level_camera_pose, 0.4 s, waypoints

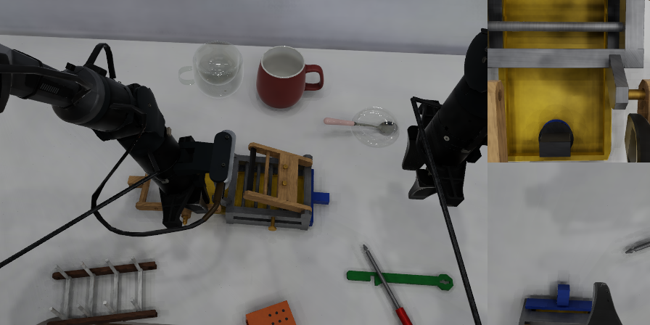R 235 539 316, -10 100 0, -2 0 -100, 39. L -66 632 325, 33 94 -6, -8 -4 -100, 7. Camera 694, 0 84 54, 100 0 0
R559635329490600500498500400039 L484658331533594494492496400007

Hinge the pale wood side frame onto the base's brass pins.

R559635329490600500498500400040 L484658333533594496494498400020
